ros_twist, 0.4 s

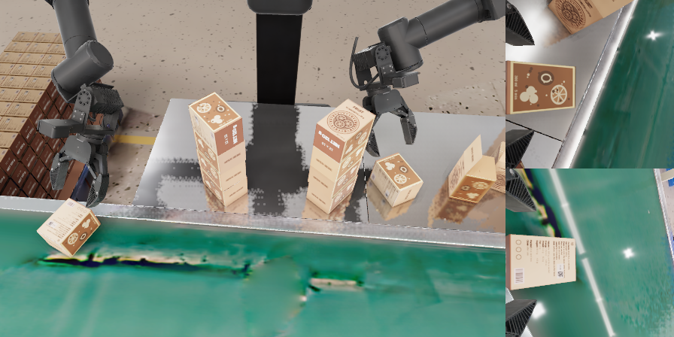R 566 -443 104, 65 -27 -70, -39 -92 -1, 99. L 354 316 103, 62 34 -71, 48 -87 0, 96. Camera 1001 39 859, -60 -7 -80, -10 99 -2

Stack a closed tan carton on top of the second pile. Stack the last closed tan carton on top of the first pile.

right_twist: {linear: {x: 0.006, y: -0.003, z: -0.008}, angular: {x: 0.00, y: 0.00, z: 0.01}}
right_gripper: {position: 0.100}
left_twist: {linear: {x: 0.005, y: 0.004, z: -0.007}, angular: {x: 0.00, y: -0.01, z: 0.02}}
left_gripper: {position: 0.095}
